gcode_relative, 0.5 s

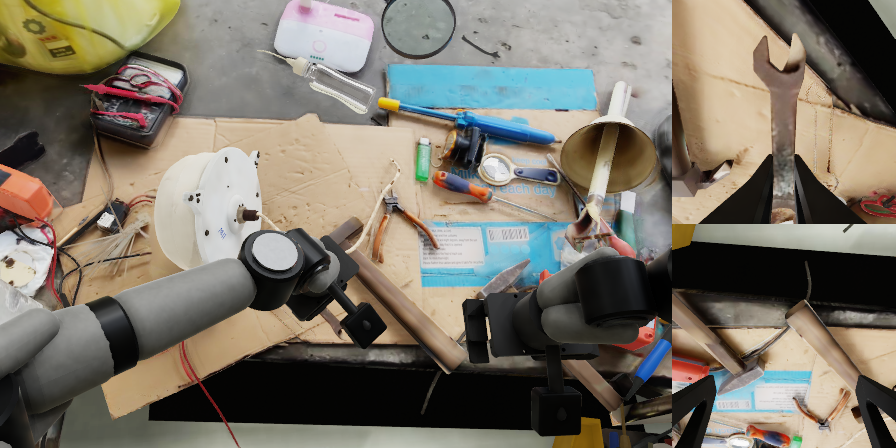R 312 -177 190, 2 0 -100, 1 100 0, 89. L 412 45 70, -1 0 -100, -65 76 0, 12. Camera 165 77 844, 42 -8 -90, -6 -100 6

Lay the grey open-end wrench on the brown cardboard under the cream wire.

T2 G91 G1 X1.7 Y-5.0 Z12.1 A0.0 B0.0 C0.0 S0.0
